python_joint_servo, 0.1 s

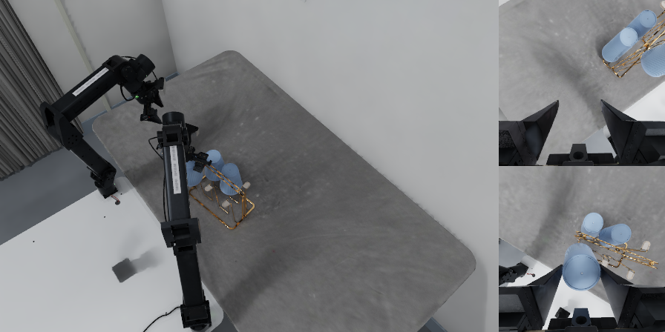R joints 60 118 135 -89 7 29, 240 67 238, 21 20 -96, 51 -86 -6, 63. L joints 14 79 85 -79 17 46, 281 315 224, 29 -22 -93, -57 -82 2, 74. Camera -14 -563 1224, 34 42 -84, 78 -63 0
right.servo_j([1.054, 2.065, 2.349, -1.548, 0.122, 0.507])
right.gripper.move(0.063)
left.servo_j([0.238, 1.381, 1.476, -1.387, 0.297, 0.800])
left.gripper.move(0.074)

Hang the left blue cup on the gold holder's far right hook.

right.servo_j([1.037, 1.959, 2.379, -1.576, 0.138, 0.512])
right.gripper.move(0.047)
